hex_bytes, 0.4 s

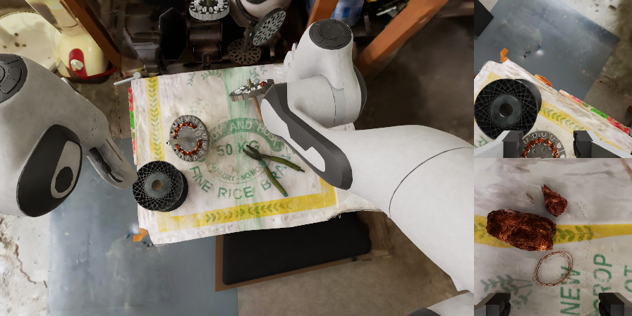R 154 687 297, 1 100 0, 19 0 -98, 70. L -251 544 139, 0 100 0, -63 0 78, 41. Camera 753, 0 98 21, 100 0 0

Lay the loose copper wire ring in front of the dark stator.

85C7F497D8008008001498008008008008008006F7
